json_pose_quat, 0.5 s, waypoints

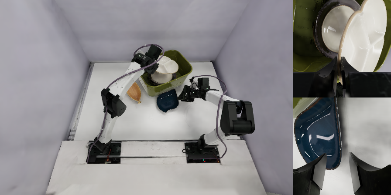R 336 -213 58, 45 51 -73, 3 -83 -56, 42. L 466 -9 228, 66 -5 -75, 56 -62 54, 6. Camera -107 43 854, 49 0 -87, -1 -100 0
{"right": {"position": [0.336, -0.213, 0.058], "rotation": [0.289, -0.929, 0.056, -0.224], "gripper": 0.042}, "left": {"position": [0.466, -0.009, 0.228], "rotation": [0.177, 0.846, 0.396, 0.310], "gripper": 0.006}}

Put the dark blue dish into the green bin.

{"right": {"position": [0.332, -0.198, 0.036], "rotation": [0.287, -0.929, 0.059, -0.223], "gripper": 0.034}, "left": {"position": [0.477, -0.030, 0.159], "rotation": [0.148, 0.832, 0.440, 0.303], "gripper": 0.000}}
